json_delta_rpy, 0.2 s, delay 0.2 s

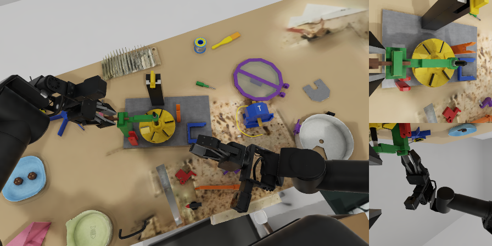R 323 -62 195, 63 75 20, -7 -21 98, 60. L 514 136 131, -18 -47 -86, -94 34 1, 27. Camera 167 39 822, 33 -14 -93, -38 -92 0

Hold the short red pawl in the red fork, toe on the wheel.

{"right": {"grip": 0.58}, "left": {"position": {"x": 4.3, "y": 11.0, "z": 19.1}}}
